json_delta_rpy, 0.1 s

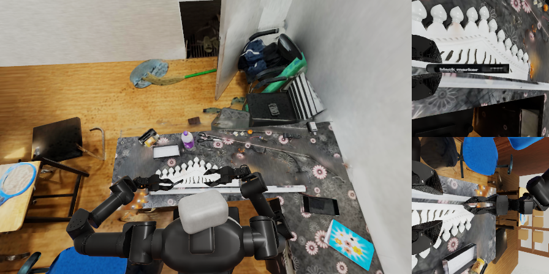R 303 -11 241, 0 87 -49, 100 0 1, 42. L 295 212 105, 4 -71 -70, -99 -10 4, 15. Camera 78 -25 1401, 39 0 -92, -3 -100 -1

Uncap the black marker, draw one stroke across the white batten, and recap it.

{"right": {"position": {"x": -0.2, "y": 0.2, "z": -0.6}, "grip": 0.46}, "left": {"position": {"x": -1.5, "y": 26.8, "z": -4.4}, "rotation": {"roll": 4.0, "pitch": 0.6, "yaw": 1.0}, "grip": 0.00}}
